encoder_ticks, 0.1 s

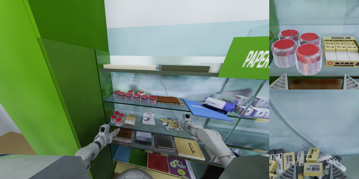R joints -94 -27 8 -110 40 -45 -27, 362 -459 95, 78 -30 -56, -31 -95 7, 46. L joints 115 26 4 -126 -22 25 7, 280 193 101, 89 -18 -42, -20 -98 0, 79. Base. Camera -231 25 675, 93 -1 -36, -1 -100 2
980,1742,2138,795,2497,1540,1738,46,3361,2339,2098,615,1797,2337,2128,79,0,0,2048

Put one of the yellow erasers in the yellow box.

984,1740,2135,811,2498,1543,1740,46,3361,2339,2098,615,1797,2337,2128,78,0,0,2048
